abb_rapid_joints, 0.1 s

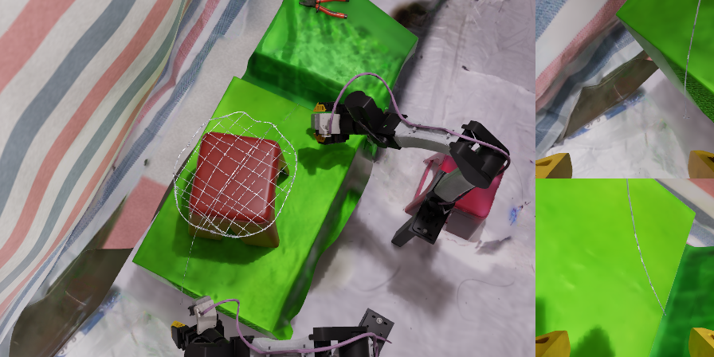R joints -7 85 42 6 -13 -43, 405 -239 126, 79 13 -59, 46 -77 45, 60. L joints 32 103 60 -1 32 63, 430 397 115, 80 -13 -59, -47 -74 -48, 59. Camera 212 365 1583, 15 -26 -95, -86 -50 0
T_ROB_R: MoveAbsJ [-6.7,85.4,41.9,5.9,-13.0,-43.4], vmax, fine, tool0;
T_ROB_R: g_MoveTo 59.8;
T_ROB_L: MoveAbsJ [32.2,102.8,60.0,-1.1,32.4,63.4], vmax, fine, tool0;
T_ROB_L: g_MoveTo 59.0;

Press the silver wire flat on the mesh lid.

T_ROB_R: MoveAbsJ [-6.9,85.5,45.5,-1.0,-12.9,-42.0], vmax, fine, tool0;
T_ROB_R: g_MoveTo 60.0;
T_ROB_L: MoveAbsJ [32.7,102.1,60.9,-7.7,32.1,61.9], vmax, fine, tool0;
T_ROB_L: g_MoveTo 60.3;
